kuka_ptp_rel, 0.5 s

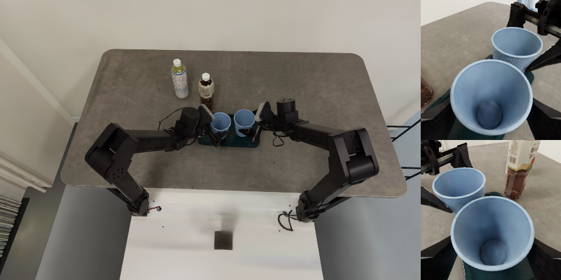R joints 17 90 42 8 -42 -31, 331 -83 105, 33 80 -51, 92 -39 -1, 76. L joints -36 91 38 23 16 10, 315 17 104, 50 -70 -50, -81 -58 0, 77. Camera -188 21 927, 47 3 -88, 4 -100 -2

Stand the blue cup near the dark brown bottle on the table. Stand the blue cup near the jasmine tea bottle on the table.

R: PTP_REL {A1 -0.69, A2 -1.62, A3 -1.56, A4 0.62, A5 0.71, A6 0.97}
R: GRIP(58.1)
L: PTP_REL {A1 0.43, A2 -1.88, A3 -1.40, A4 -0.36, A5 -0.99, A6 -0.66}
L: GRIP(58.5)
